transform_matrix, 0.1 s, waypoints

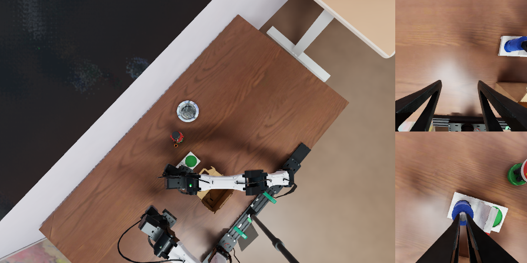R 408 96 88, 35 8 -93, 27 -96 1, 12. L 328 284 183, 25 1 -97, -1 -100 -1, 61. Camera 358 -5 1345, 10 -9 -99, -75 -66 -1
right matrix: 0.898 0.270 0.348 0.408 0.257 -0.963 0.084 0.096 0.358 0.014 -0.934 0.088; gripper: 0.012
left matrix: 0.969 -0.010 0.247 0.328 -0.013 -1.000 0.010 0.284 0.247 -0.013 -0.969 0.183; gripper: 0.061

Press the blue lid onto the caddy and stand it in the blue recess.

right matrix: 0.895 0.275 0.351 0.409 0.261 -0.961 0.088 0.097 0.362 0.013 -0.932 0.084; gripper: 0.001
left matrix: 0.970 -0.009 0.244 0.327 -0.010 -1.000 0.006 0.284 0.244 -0.008 -0.970 0.183
